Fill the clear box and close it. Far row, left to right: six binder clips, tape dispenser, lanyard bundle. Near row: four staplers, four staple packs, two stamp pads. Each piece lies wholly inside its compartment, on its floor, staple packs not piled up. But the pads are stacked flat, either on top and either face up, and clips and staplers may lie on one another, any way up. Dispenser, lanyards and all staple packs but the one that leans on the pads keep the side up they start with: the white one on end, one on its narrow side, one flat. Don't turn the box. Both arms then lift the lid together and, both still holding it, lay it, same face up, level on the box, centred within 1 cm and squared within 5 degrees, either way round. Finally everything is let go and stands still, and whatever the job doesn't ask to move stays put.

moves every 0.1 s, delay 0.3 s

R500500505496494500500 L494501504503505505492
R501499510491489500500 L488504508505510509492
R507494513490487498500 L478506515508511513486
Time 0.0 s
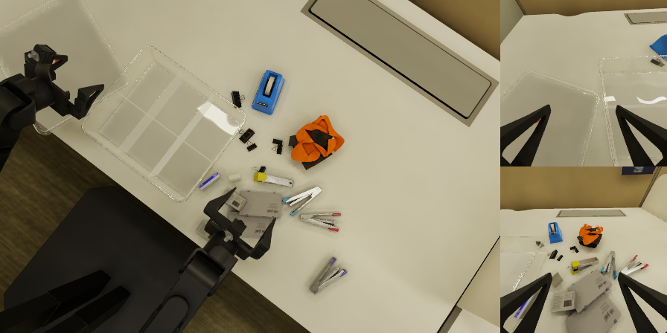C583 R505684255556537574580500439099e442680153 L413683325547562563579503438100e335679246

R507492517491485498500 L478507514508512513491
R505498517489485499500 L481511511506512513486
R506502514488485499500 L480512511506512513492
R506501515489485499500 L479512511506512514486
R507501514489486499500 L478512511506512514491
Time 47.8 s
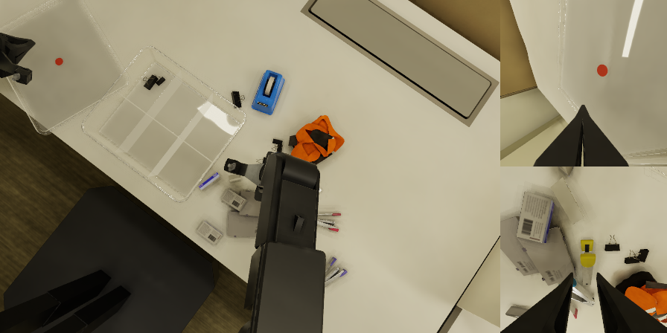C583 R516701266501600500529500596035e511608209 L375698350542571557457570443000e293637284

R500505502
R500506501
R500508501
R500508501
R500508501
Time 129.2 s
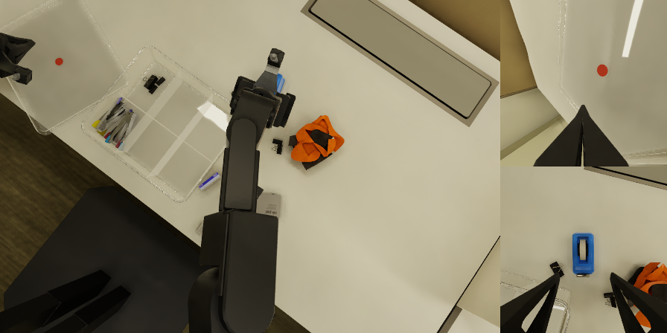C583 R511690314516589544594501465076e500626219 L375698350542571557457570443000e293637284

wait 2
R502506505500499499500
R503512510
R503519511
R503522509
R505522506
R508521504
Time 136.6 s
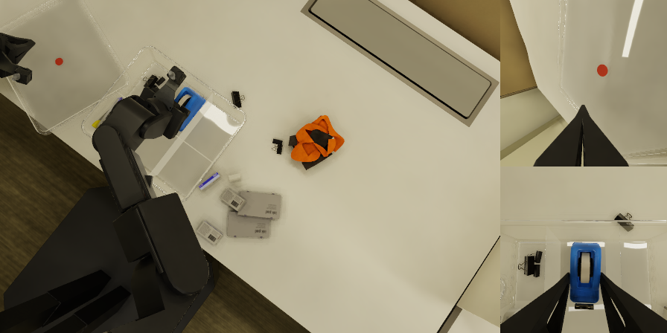C583 R462699310530588538580499441044e475648226 L375698350542571557457570443000e293637284

hold
hold
hold
hold
R499499500500500500514
R500499500500500500509
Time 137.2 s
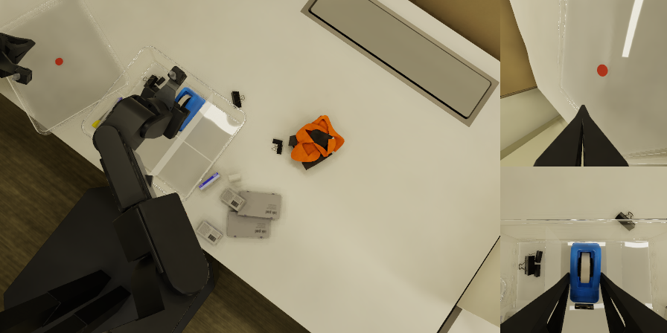C583 R462699310528588538580500440044e475648226 L375698350542571557457570443000e293637284

R500499500500500500506
hold
hold
hold
R500493500
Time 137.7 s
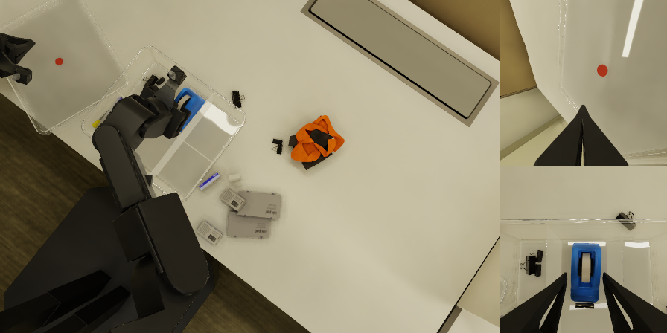C583 R462699310528588538580500440053e475647227 L375698350542571557457570443000e293637284

R500486500
R502474501
R505463504
R519466500502501498500
R530474494501503498500
R537482489500504498500
R539483489500504499500
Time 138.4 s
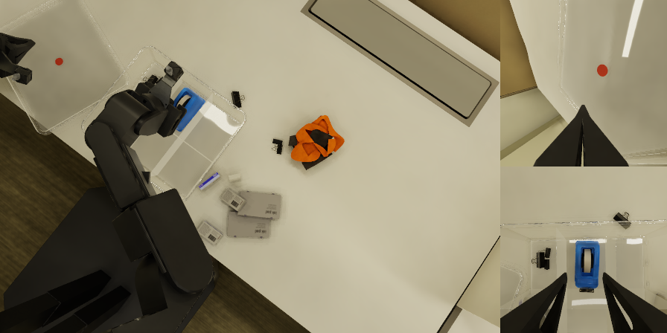C583 R461691310525590536579502439053e478644227 L375698350542571557457570443000e293637284

R536483490500504500500
R535481491501504500500
R535482491501504500500
R536483490500505500500
R537485489500505500504
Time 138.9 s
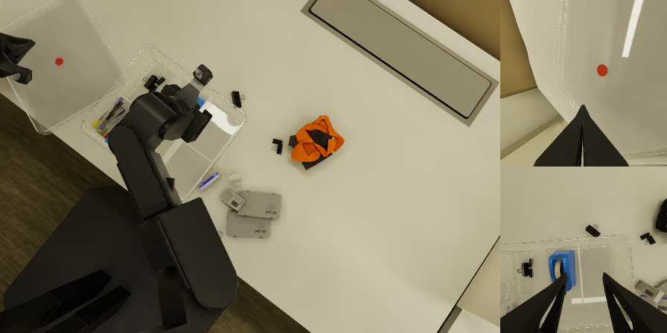C583 R478685304528590532574500433053e489638222 L375698350542571557457570443000e293637284

R537486490500505500500
R537489489500505501509
R538491489500505501507
R540494487499506500512
R543496486499506500509
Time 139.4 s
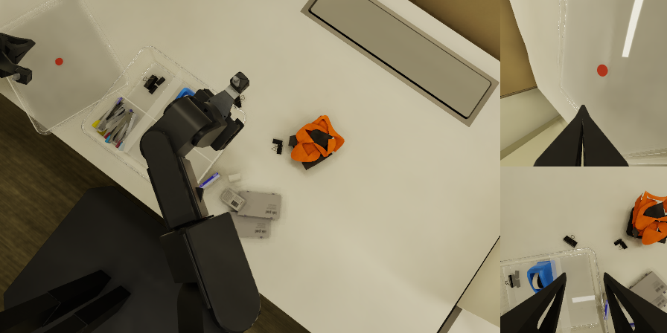C583 R493680299529591529569501428059e497634216 L375698350542571557457570443000e293637284

R544497486499507500512
R545496485499508500508
R544497486498507500512
R544496486499507500509e513486490
R544496486499507500513
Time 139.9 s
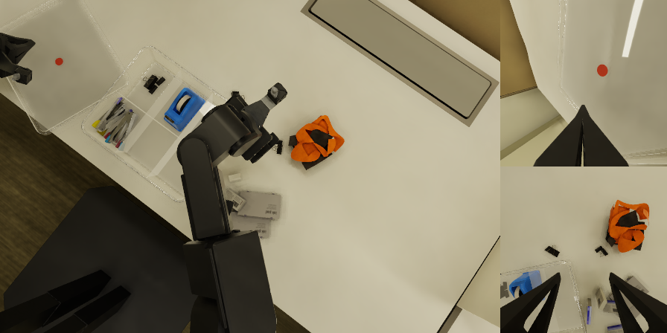C583 R509680293528593525564501423077e502632209 L375698350542571557457570443000e293637284

R546495484498507499509
R531497489498506499505
R527500491499505499507
R526502493500504500507
R528503491499505500500
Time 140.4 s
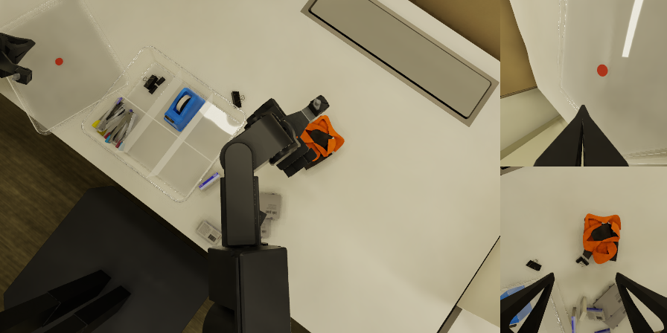C583 R524680288528594520558500418092e506628205 L375698350542571557457570443000e293637284

R523501491499504500500
R517502495499503499500
R514503498
R513505499
R509505500
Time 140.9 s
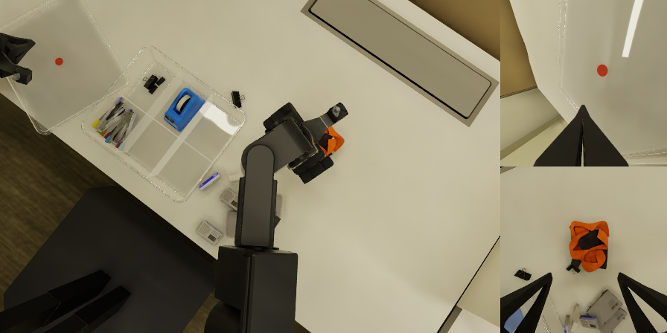C583 R531683286528594519556500417098e507628205 L375698350542571557457570443000e293637284

R506506501
R505507501
R505508499
R505507498
R504505499
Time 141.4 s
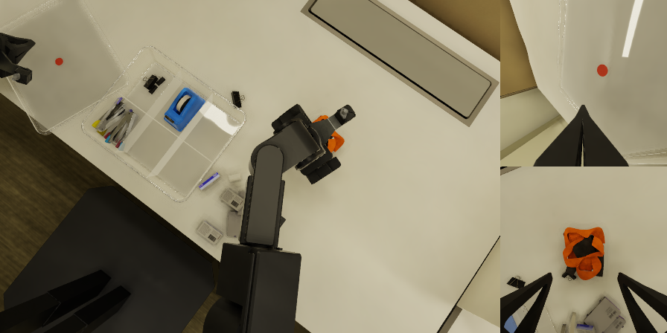C583 R535685286529594519555500417098e506628205 L375698350542571557457570443000e293637284

R502502499
R501501499
hold
hold
hold
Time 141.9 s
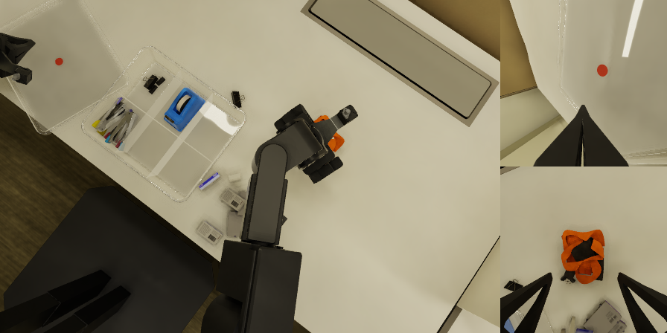C583 R536686286529594518554499416098e505628207 L375698350542571557457570443000e293637284

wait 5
R502509503500501501500
R504518505
R506525504
R508527501
R509528498
R508527496498502501500
R504518496
R502509495
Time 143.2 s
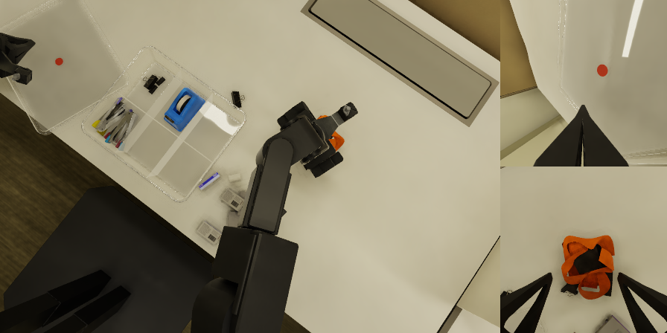C583 R539695290529594520555501416098e502630211 L375698350542571557457570443000e293637284

R502503497500501500460
R501502498500500500460
R501502497499500500473
R500502497499500499486
R501502497500500499486
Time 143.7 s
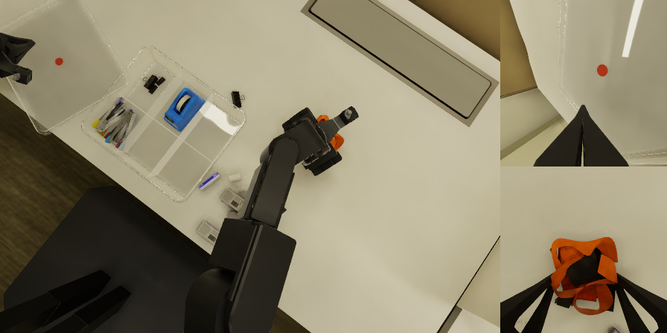C583 R540699290529594519553501416079e500630214 L375698350542571557457570443000e293637284

R500502498500500500486
R499493498
R499483499
R496471501501498499490
R492462504501496498490
R482466508502493497490
R472474511503492497490
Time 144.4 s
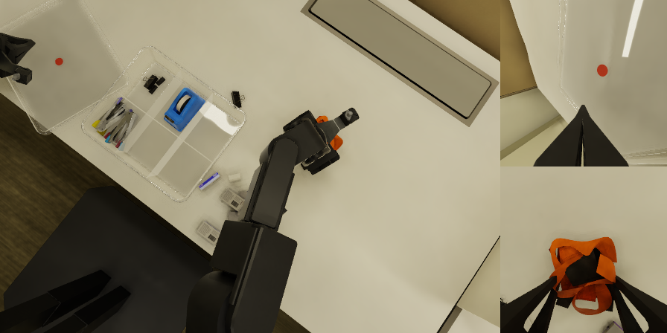C583 R538696288526595517551501414073e502630212 L375698350542571557457570443000e293637284

R466478511503491497490
R465482508502491498490
R466487503501492499490e499507494
R468488502500493498490e499506495
R466487503501493500490
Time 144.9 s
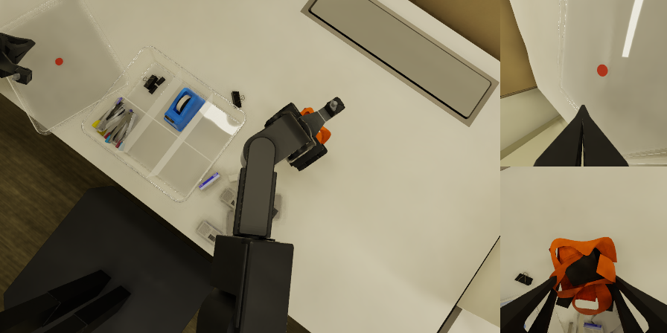C583 R526685291526594521559502419073e504629208 L375698350542571557457570443000e293637284

R467483506502492498490
R466483505502492498490
R466485504502492498490
R466486506502492498490
R465487507501492499490e500489510
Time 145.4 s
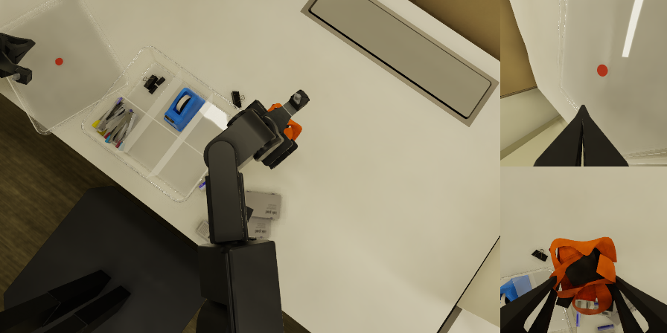C583 R512681291524595522565501424073e504631207 L375698350542571557457570443000e293637284

R464489510501492499490e499488514
R463486514502490498490
R476483515504493498490
R479486512503494499490
R481490510502495499490e499488512
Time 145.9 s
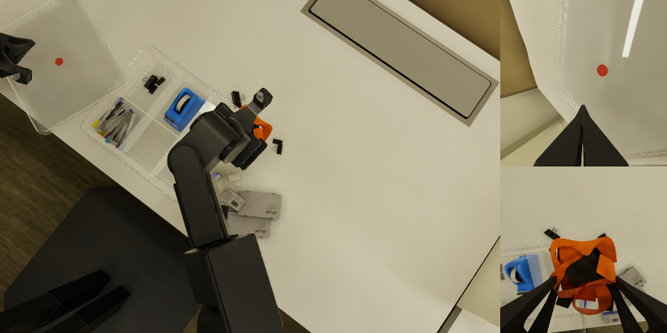C583 R497681290522595522572499431073e503630210 L375698350542571557457570443000e293637284

R478489511502494499490e498487514
R483486511502494498490
R488491510503496498490
R492497507502498499490
R491499506
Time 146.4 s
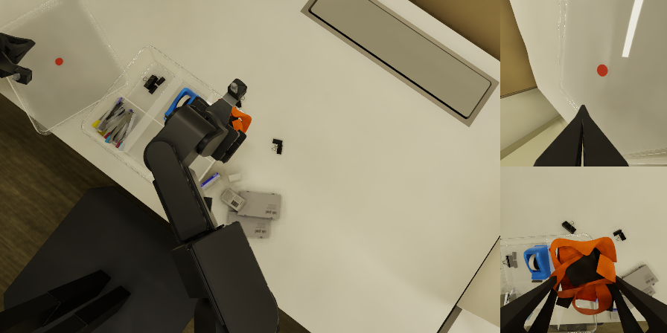C583 R487679293520595524577500436073e501628214 L375698350542571557457570443000e293637284

R492500506501498499490e498495506
R493501505e499495506
R493503502500498499490
R495499506
R496499504
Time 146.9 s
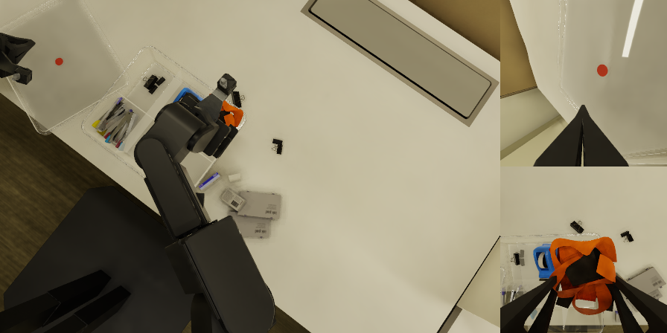C583 R483681295520595526579500439073e500628216 L375698350542571557457570443000e293637284

R498497504
R500497503
R500497503
R500497503
R500497503
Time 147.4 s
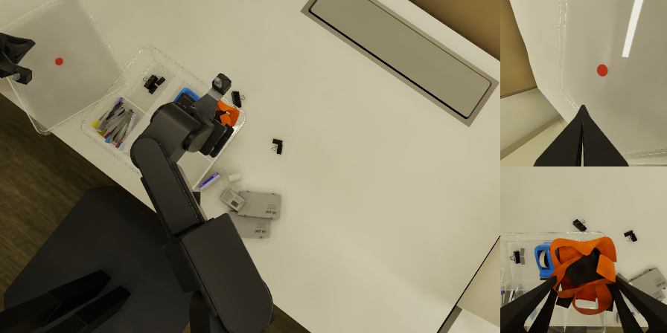C583 R482681296520594527579501439073e499628217 L375698350542571557457570443000e293637284

R500498502
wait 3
R501506502498500499490
R501513504496501498490
R501517504497501499490
R500515503
R502514499
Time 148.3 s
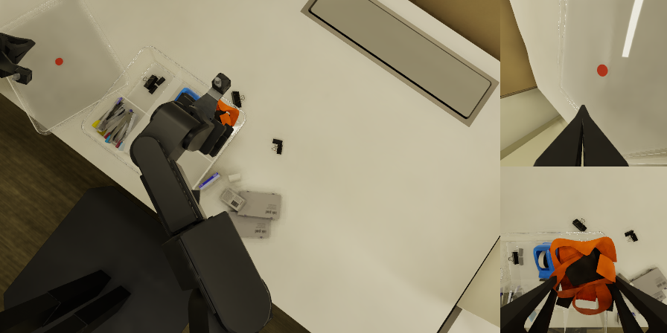C583 R482683297521594526579499439073e498629218 L375698350542571557457570443000e293637284

R501513496
R500512496
R499510499
R498512498
R498512499
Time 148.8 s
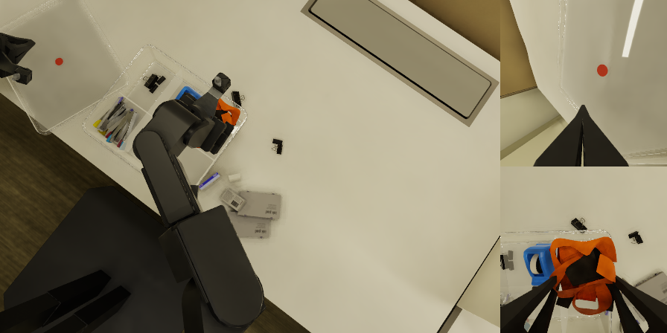C583 R482687298523594525579497439073e496631220 L375698350542571557457570443000e293637284

R499511499
R498508499
R499506498
R499503499
R498503499
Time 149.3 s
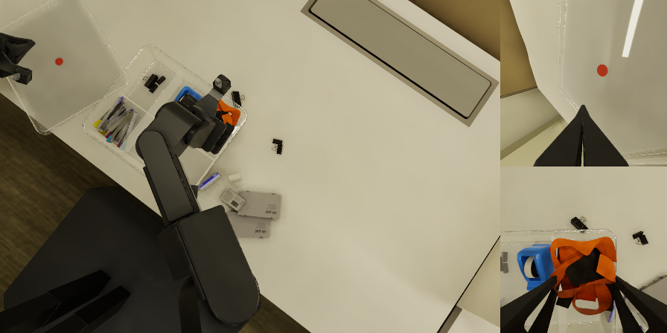C583 R482691298523594524579496439073e495632220 L375698350542571557457570443000e293637284

R498503499
R498503499
R498502499
hold
hold
hold
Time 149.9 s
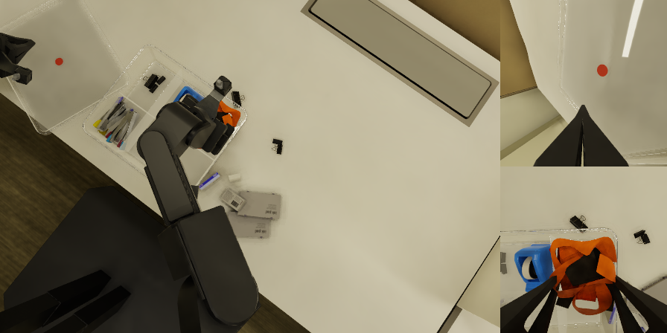C583 R482692298522595524579497439073e494633220 L375698350542571557457570443000e293637284

R499501499500500500514
R500500500500500500514
R500500500500500500510
hold
hold
hold
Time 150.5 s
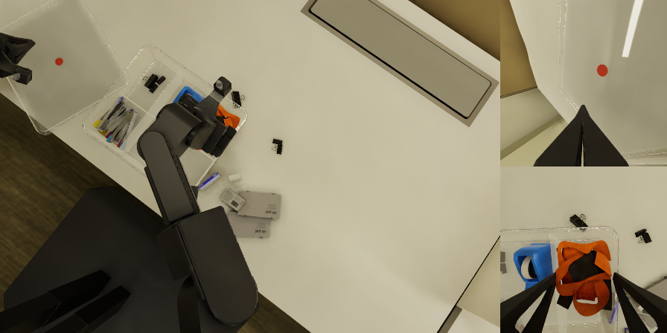C583 R482692298522595524579497439085e494633220 L375698350542571557457570443000e293637284

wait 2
R500495500500500500495
R500489500500500500495
R500489501501499499460
R500492502502498499460
R502492503502499499464
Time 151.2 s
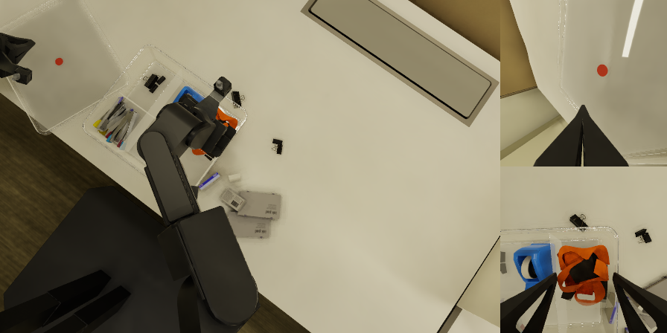C583 R482692298522595523579497438082e494633220 L375698350542571557457570443000e293637284

R503493502501499499485
R503494502
R503494502
R503493502
R504494501
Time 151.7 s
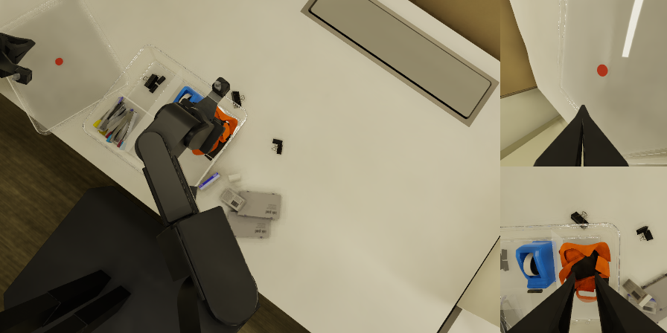C583 R481692298521595523579498438029e494633220 L375698350542571557457570443000e293637284

R504505502
R504514502
R502516499
R501518496498503501500
R496520496498502502500
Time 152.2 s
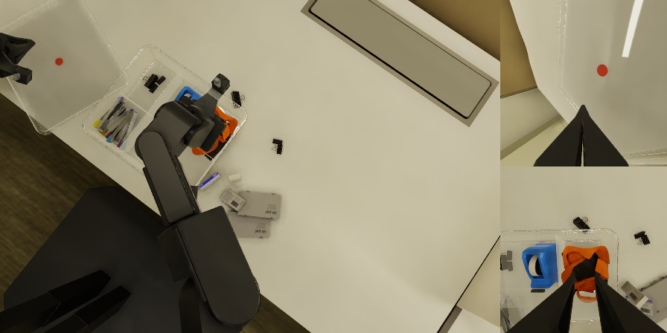C583 R482690299522594526580498440029e495632220 L375698350542571557457570443000e293637284

R494522496497501502500
R495519496497501502500
R495517496
R495517495
R493519495
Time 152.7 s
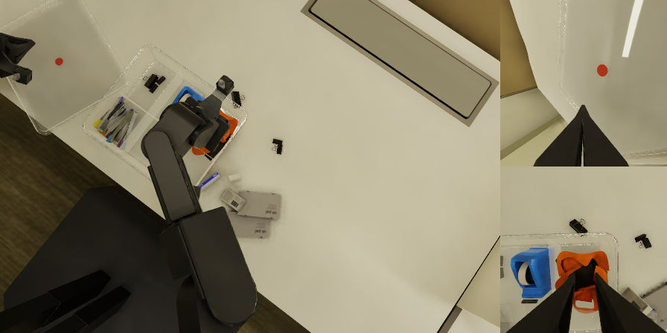C583 R484694300523594526579497439029e494634220 L375698350542571557457570443000e293637284

R493518495
R493516495
R493514495498501502500
R494514495498501502500
R494513495498501502500
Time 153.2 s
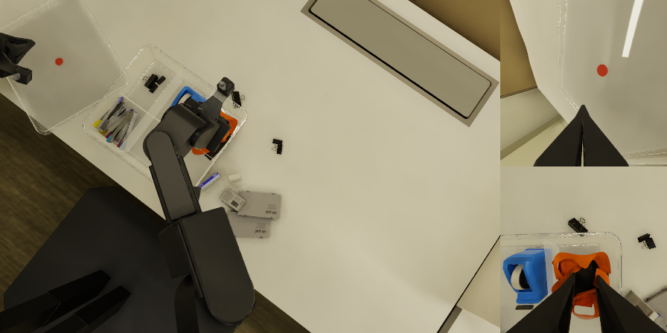C583 R484696300524594526579497439029e493635219 L375698350542571557457570443000e293637284

R494513494497501502500
R493513494497501502500
R494512495
R495510495
R496509495
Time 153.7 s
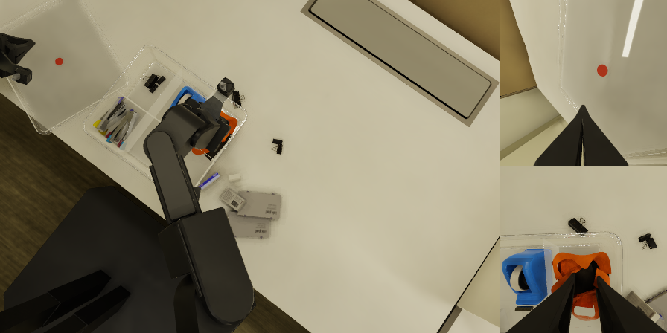C583 R484696300523594526579498438029e493636219 L375698350542571557457570443000e293637284

R497507496
R498505496
R498505496
R498504497
R498504497
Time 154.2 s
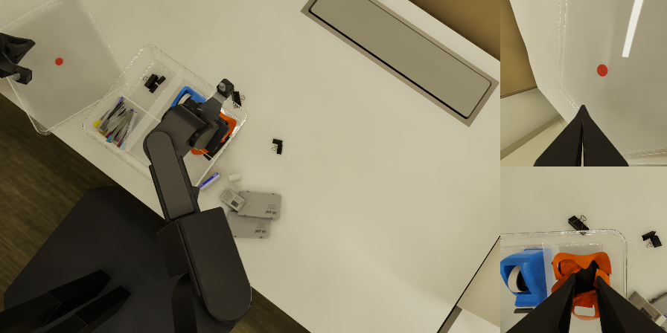C583 R483698300523594526578498438029e492637220 L375698350542571557457570443000e293637284

R499504497
R498504497
R499504497
R499503497
R499503497
R499503497
R499503497
R499503497
R499503497
R499503497
R499503497
R499499498
R500495499
R501491501
R502487503
R503476504
R504466505502498498500
R504452508504497498500
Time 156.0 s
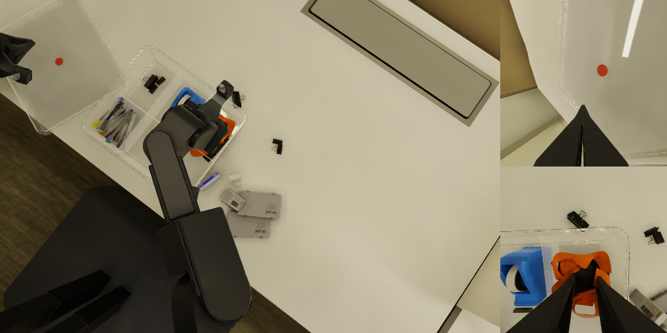C583 R482698299521595523578498438029e492636220 L375698350542571557457570443000e293637284

R509441511505498497500
R524453511505494497500
R533474507504490498500
R544490497501492499505
R547493495501493499505
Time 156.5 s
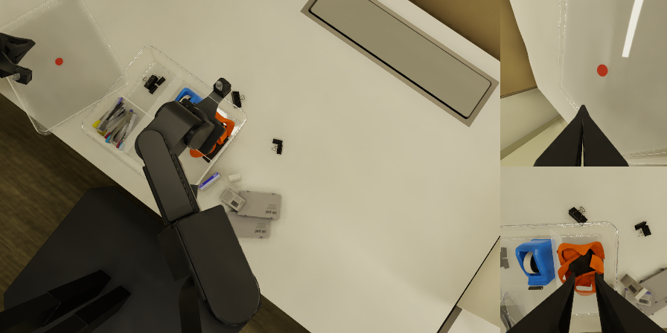C583 R481687298518596521581498442029e496631219 L375698350542571557457570443000e293637284

R548492498501494499508
R547491498501494499506
R548491498501494498508
R549489499501494498505
R552487500501494498507
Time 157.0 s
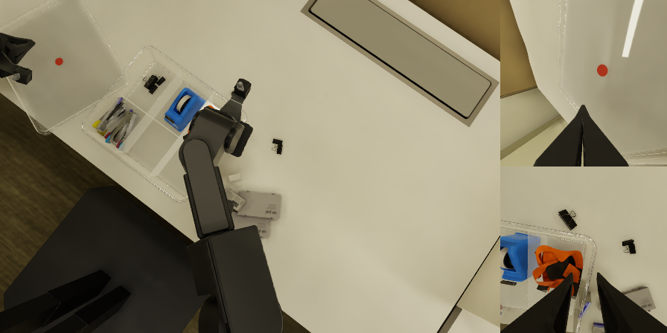C583 R494693293509598518591499459038e503627212 L375698350542571557457570443000e293637284

R558489497500495497505
R551487497501501496500
R547490497501503496500
R538494500501498497500
R536495501501498497500
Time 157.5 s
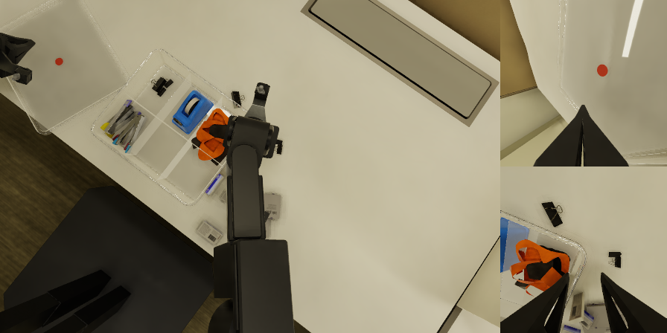C583 R505696291502598517597503475047e506624209 L375698350542571557457570443000e293637284

R532491502501501496500
R526493503501503496500
R520496504501502496500
R520497504501502496500
R519499503501501496500
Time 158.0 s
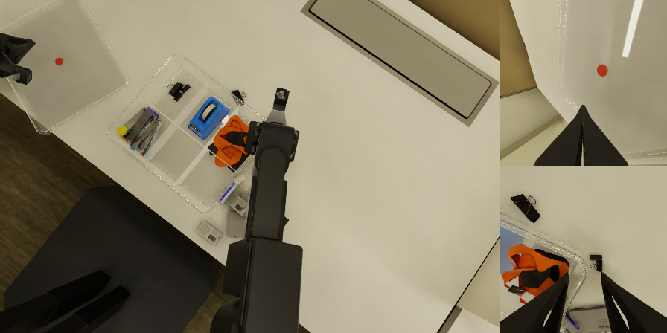C583 R514699290500599516598503479048e507623209 L375698350542571557457570443000e293637284

R518502501500502496500
R516505499500502496500e497503502
R515508498500502497500e497504502
R500500500500500500500
R500500500500500500500
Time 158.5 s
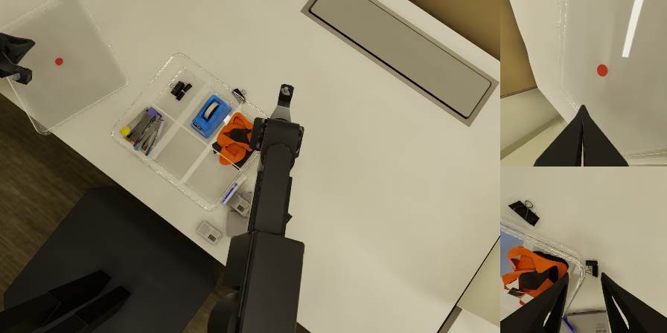C583 R516699292500598518598503480048e506622211 L375698350542571557457570443000e293637284

R499498501
R501498501
R501497501
R500491501
R498484502
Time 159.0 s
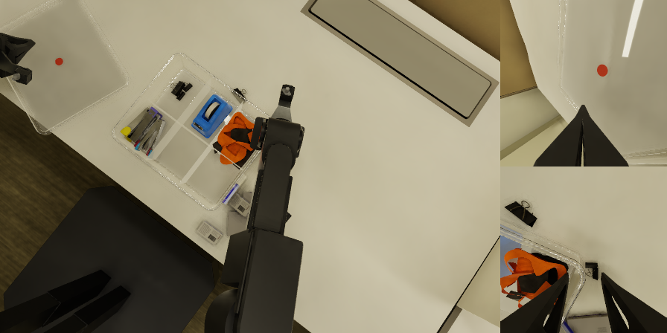C583 R516700292500598518598504479048e505623211 L375698350542571557457570443000e293637284

R497471503
R498458506503498498500
R498447510505497498500
R498440514506497498500
R494437518506494497500
R487442518506489496500
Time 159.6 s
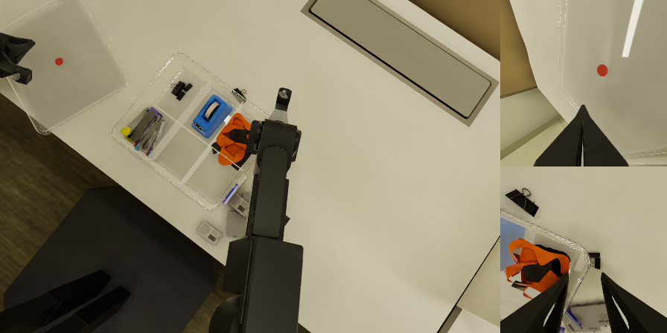C583 R512697288498599512598504479048e507622209 L375698350542571557457570443000e293637284

R479460516505484496495
R478473513503480496495
R479479511501480495494
R479480513502480495500
R475478517503478495495
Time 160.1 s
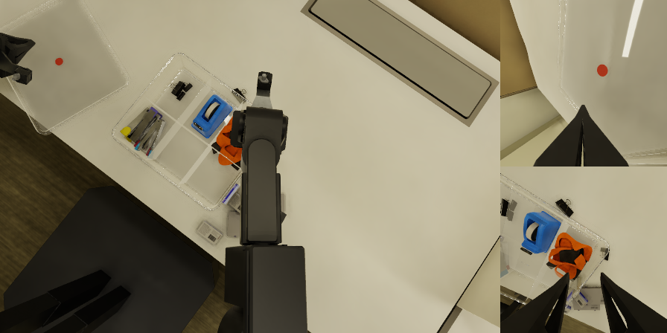C583 R505684290496599513600505493045e509617208 L375698350542571557457570443000e293637284

R476478517503479494500e497476519
R477479515502479494495e497474519
R477479514501479495500
R474481515502479496494
R475483514502479496500
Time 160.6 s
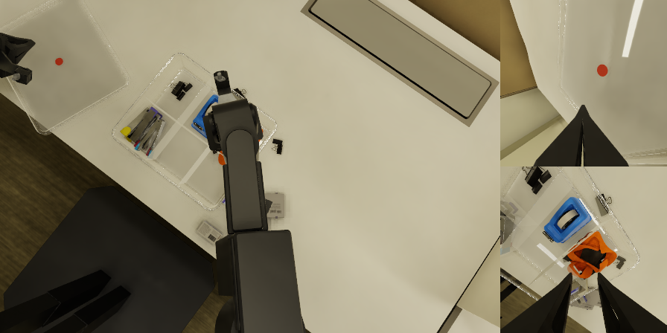C583 R491684291496600506595502531036e507614214 L375698350542571557457570443000e293637284

R478482513502480495495
R481481514502480494500e491475522
R480482514502480495495e489474523
R480482515502480494500
R481493515502483496495
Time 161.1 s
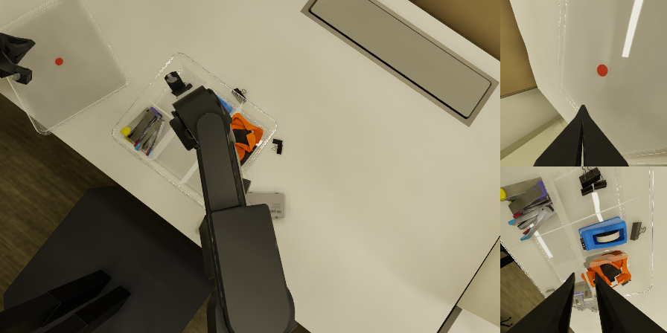C583 R477685292495600502581503559029e503612221 L375698350542571557457570443000e293637284

R485503515502486496500
R498499513502493496500
R504502511503498496500
R506508510503500497500
R504512507e493501507
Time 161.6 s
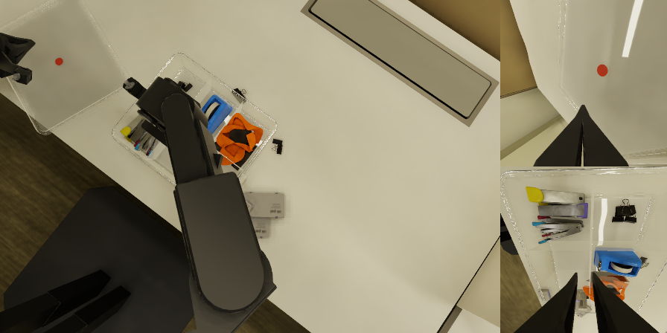C583 R464687296498600499559502581022e496609231 L375698350542571557457570443000e293637284

R502505507
R505500507502499497500
R507500508503499498500
R506502506502499498500
R505499505502499497500
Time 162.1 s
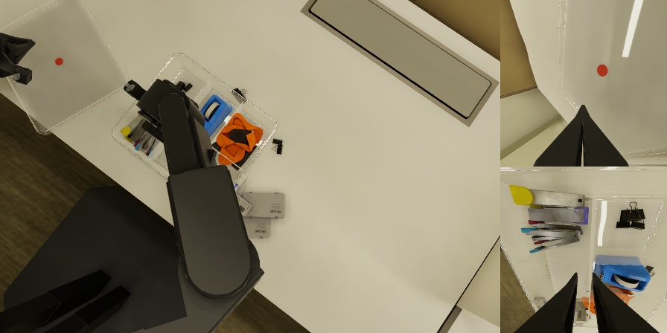C583 R463693297499600499559501580022e492611234 L375698350542571557457570443000e293637284

R505497506503499497500
R505498507503499498500
R505500506
R506501506
R506497506502499498500
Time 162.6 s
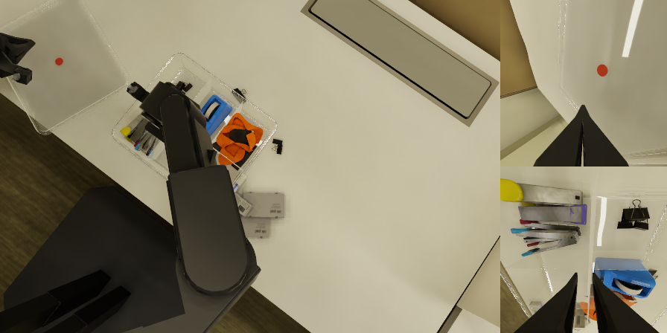C583 R464696297499600500559501581022e491613235 L375698350542571557457570443000e293637284

R506494506502499498500
R505492507502499498500
R505492507502499498500
R505492507503499498500
R505492506502499498500
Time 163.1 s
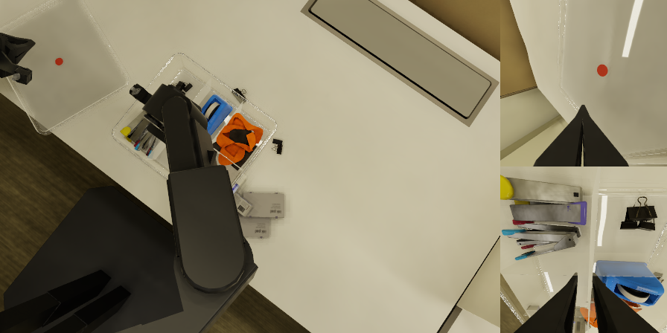C583 R464699297499600499559501580022e491614235 L375698350542571557457570443000e293637284

R503494503
R503494504
R503494504
R502495503
R501498501
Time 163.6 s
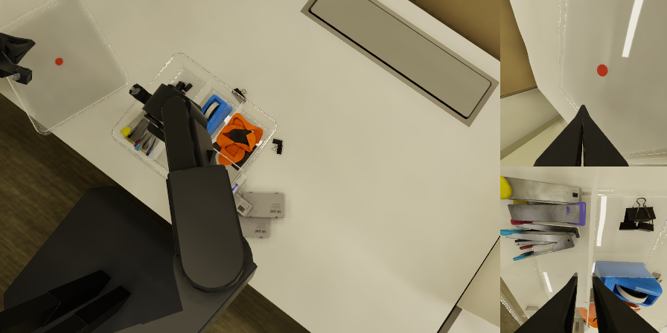C583 R464699297499600500559500581022e491614235 L375698350542571557457570443000e293637284

hold
hold
R500499500500500500488
R500499500500500500488
R500500500501500500494
hold
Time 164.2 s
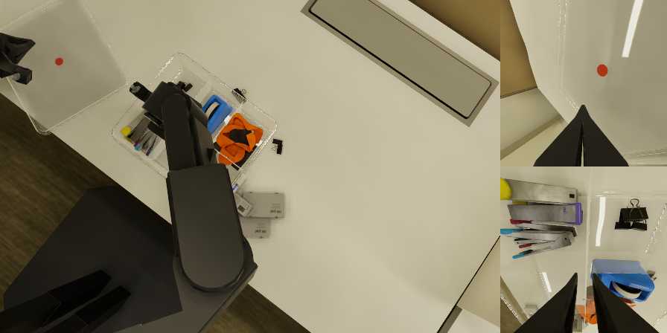C583 R465698298500600501559499581016e491613235 L375698350542571557457570443000e293637284

hold
hold
hold
hold
hold
